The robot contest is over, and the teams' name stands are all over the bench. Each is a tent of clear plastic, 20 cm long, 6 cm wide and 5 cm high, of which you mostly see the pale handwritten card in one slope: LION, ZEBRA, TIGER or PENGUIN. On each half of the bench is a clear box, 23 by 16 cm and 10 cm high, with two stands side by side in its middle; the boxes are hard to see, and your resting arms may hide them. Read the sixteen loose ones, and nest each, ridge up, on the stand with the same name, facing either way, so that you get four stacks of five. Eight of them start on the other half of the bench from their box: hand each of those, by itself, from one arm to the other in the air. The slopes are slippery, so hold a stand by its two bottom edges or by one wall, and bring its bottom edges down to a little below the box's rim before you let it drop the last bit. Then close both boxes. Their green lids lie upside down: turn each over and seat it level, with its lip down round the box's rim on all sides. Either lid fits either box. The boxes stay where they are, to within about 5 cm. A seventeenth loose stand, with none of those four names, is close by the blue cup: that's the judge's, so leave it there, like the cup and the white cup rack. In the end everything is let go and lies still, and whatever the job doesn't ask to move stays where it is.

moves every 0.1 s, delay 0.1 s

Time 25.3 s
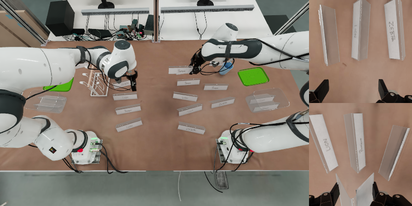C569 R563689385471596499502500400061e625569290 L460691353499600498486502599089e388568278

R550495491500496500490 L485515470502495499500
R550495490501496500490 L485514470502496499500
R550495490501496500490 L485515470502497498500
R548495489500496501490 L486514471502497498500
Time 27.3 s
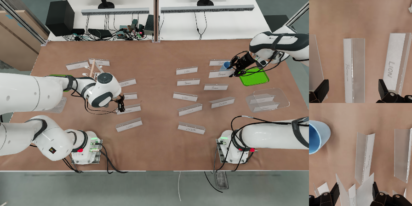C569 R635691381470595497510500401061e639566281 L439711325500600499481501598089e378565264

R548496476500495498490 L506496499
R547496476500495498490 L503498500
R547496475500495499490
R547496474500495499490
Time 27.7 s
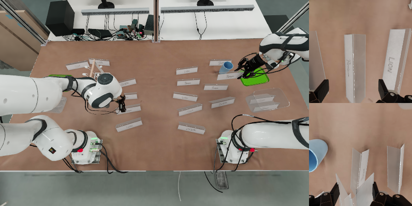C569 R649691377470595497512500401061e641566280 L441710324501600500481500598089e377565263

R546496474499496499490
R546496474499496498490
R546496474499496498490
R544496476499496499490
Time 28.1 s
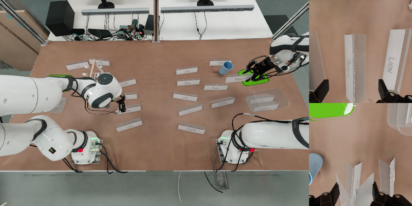C569 R663692372470595497512501401061e643566279 L441710324501600500480500598089e377565263

R545496475499496499490
R547496475499496499490
R547497476499496498490
R547497476499496498490
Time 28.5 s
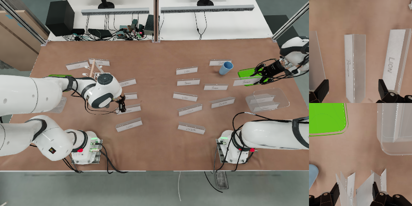C569 R676692366470595498512502401061e645566278 L441710324501600500480500598089e377565263

R547498475498496499490
R546499476498496499490 Le505500498
R548501475497496499490 Le505500498
R549503474497496498490
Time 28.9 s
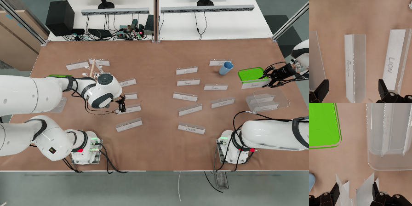C569 R688691360470595499512503401061e647566278 L441710324501600500480500598089e378565263

R548504474496496498490
R548504474496496499490
R548503473496496499490
R548503473496496499490
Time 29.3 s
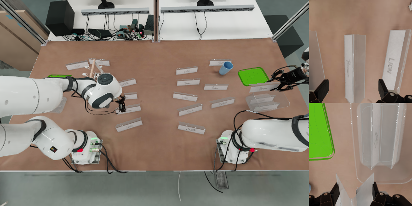C569 R701691353471596500512503401061e650567279 L441710324500600501480500598089e378565262

R549503472496496499490
R548503471496496499490
R546503472496496499490
R535503478496496499490
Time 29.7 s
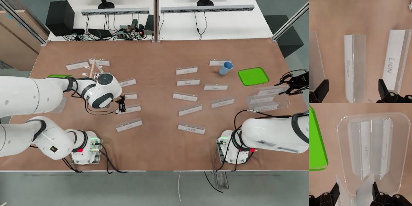C569 R713692347471596500512504401061e653568282 L441710324501600500480500598089e378565262

R530502481496496499490
R526502484496496500490
R524501484496496500490
R523501484496496500490
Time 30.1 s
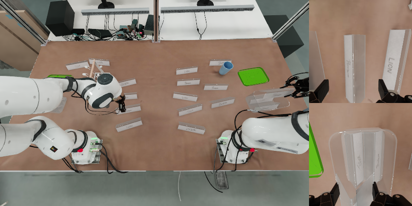C569 R721693343471596499512503401061e655569284 L441710324501600500481500598089e378565262

R521501486497496500490
R518501487497497500490
R516501488497497500490
R515500489497497500490
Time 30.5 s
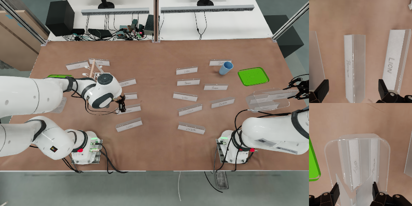C569 R726693340472596499513502401061e656570286 L441710324501600500481500598089e378565262

R514500489497497500490
R514500490497497501490
R511500491497497501490
R509500492497497501490
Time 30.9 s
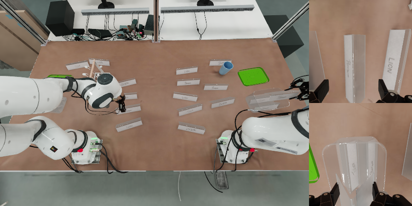C569 R728693339472596498513502401061e657570286 L441710324501600500481500598089e378565262

R508501494498497500490
R506500494498497500490
R506500494498497500490
R506500494498497500490
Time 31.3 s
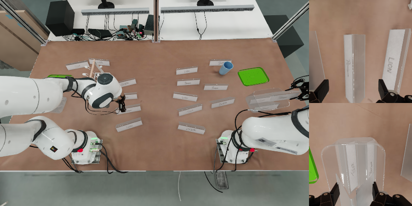C569 R729693338472596498513502401061e658570287 L441710325501600500481500598089e378565262

R506500494498497500490
R505501495498498500490
R503501496
R501500498
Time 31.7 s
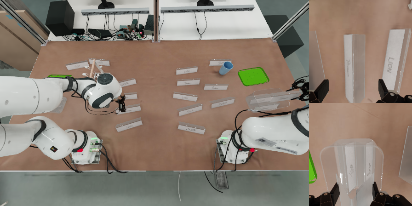C569 R730693337472596497515501401061e658571288 L441710325501600500481500598089e378565262

hold
hold
hold
hold
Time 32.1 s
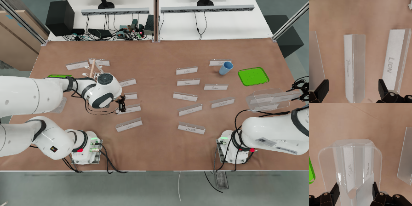C569 R730693337472596496516500401061e659571289 L441710324501600500481500598089e379565263

R501512500 L498514497
R503524500 L497528495
R504536499 L495542494
R504543501 L493548493
R502537503 L492539494
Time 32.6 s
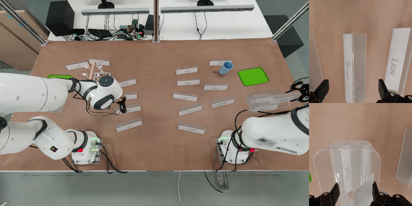C569 R731698336472596493517498401061e660572291 L441716324502600500480500598089e382566268

R500533504 L492533496
R499527505503502500490 L493527498
R498523506504502500490 L494522499
R498520506504502500490 L494519499
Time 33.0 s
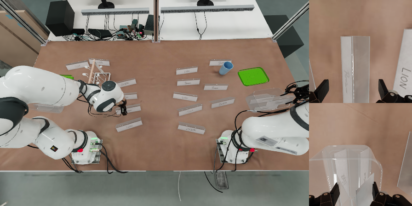C569 R732707335472595491517496402061e663576297 L440727323501600499481501598089e389568278

R498516506504502500490 L495514499
R498515505504502500490 L495511500
R498514505505502500490 L496509501
R498515505505502499490 L497508501
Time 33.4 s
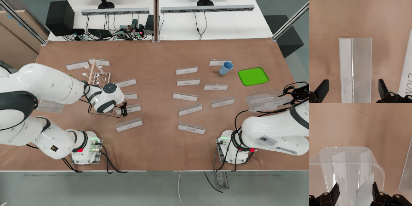C569 R732710334471595491518496402061e664577299 L439732322501600499481501598089e391570282

R498515505504502499490 L497507501
R497516504504503499490 L498508500
R497513505504503500490 L499506500
R497511505504503500490 L500504500
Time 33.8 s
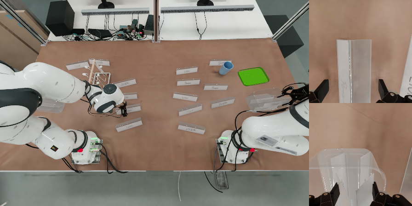C569 R732713334471595491518496402061e665578300 L438734322501600499480501598089e393571285

R497508505504502500490 L500502499e506501498
R498506505504502499490 Le505500496
R498505506505502499490
R498505506505502499490 L502499497
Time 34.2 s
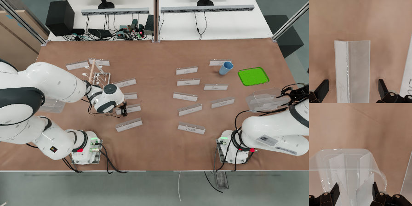C569 R732714334471595492517497402061e665578300 L438735323500600499480501598089e394572285

R497504504503502500490 L501499498
R497502501
R498500501 L498500499
L498500499
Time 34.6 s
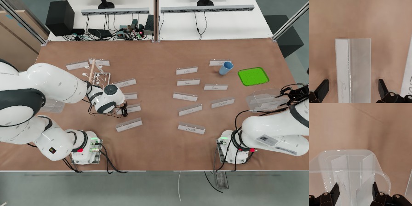C569 R732716335471596495516499401061e665578300 L439735323500600500481500598089e394572285

L498500498
L498500498
L498500498
L499499498
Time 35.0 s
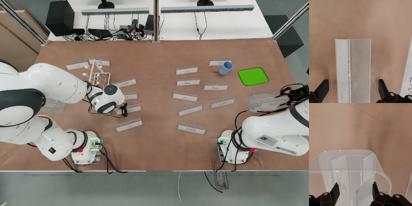C569 R732716335471596495516499401061e665578300 L439735323500600500481500598089e394572285

L499499499
hold
hold
hold
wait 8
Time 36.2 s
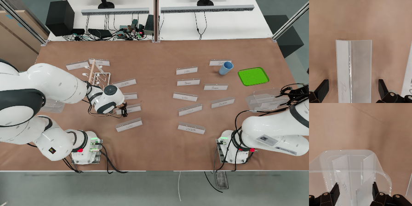C569 R732715336471596495516500401061e665578300 L438735322501600500480500598089e394572285

hold
R498501499
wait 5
R500499500500500500514 L500500500499500501460
R500499500500500500509 L500500500499500501460
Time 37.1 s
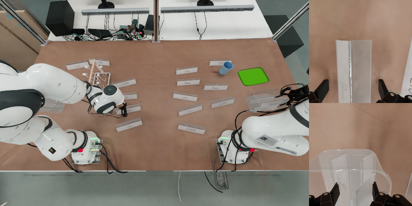C569 R732715336471596495516500401061e665578300 L438735322501600500480500598089e394571284

R500499500500500500509 L500500500499500501460
R500500500500500500506 L500500500499501501460
L501500500499501501460
L501500500499501501460
